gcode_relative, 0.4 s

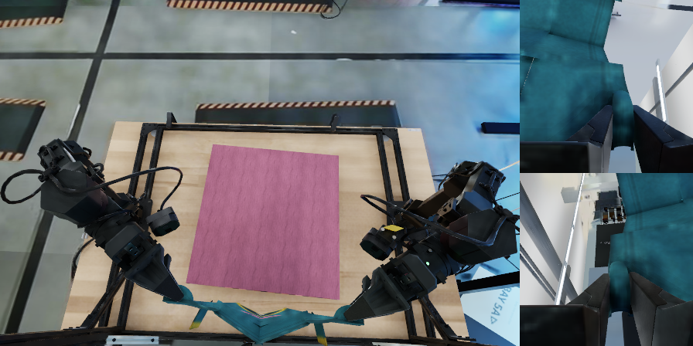R -297 -101 573, -51 86 4, -9 -1 -100, 12. L -276 142 572, -64 -77 2, 8 -3 100, 12. Camera -304 27 1034, 43 0 -90, 2 -100 0

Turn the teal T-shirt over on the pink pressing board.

T1 G91 G1 X-0.1 Y0.1 Z-0.3 A0.0 B0.0 C0.0 S0.0
T2 G91 G1 X0.0 Y0.0 Z0.0 A0.0 B0.0 C0.0 S0.0
